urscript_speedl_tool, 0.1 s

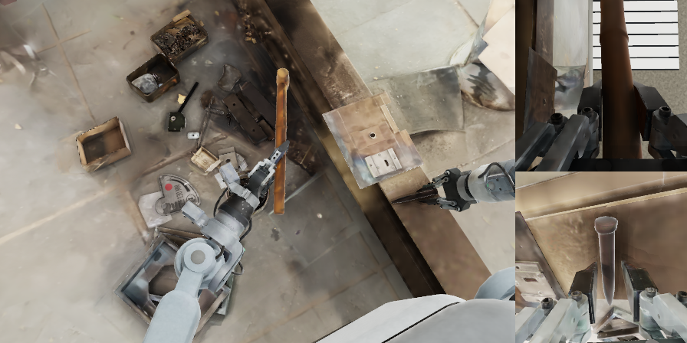R 384 986 278, -39 91 12, 24 23 -94, 22. L 58 849 345, 58 1 82, 0 -100 1, 23. Camera 1206, 0 95 32, 100 0 0

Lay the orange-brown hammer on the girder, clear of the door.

speedl(in_tool([-0.003, -0.004, -0.013, 0.00, 0.00, 0.00]), a=5) # right
rq_move(185) # right
speedl(in_tool([0.000, 0.000, 0.000, 0.00, 0.00, 0.00]), a=5) # left
rq_move(255) # left
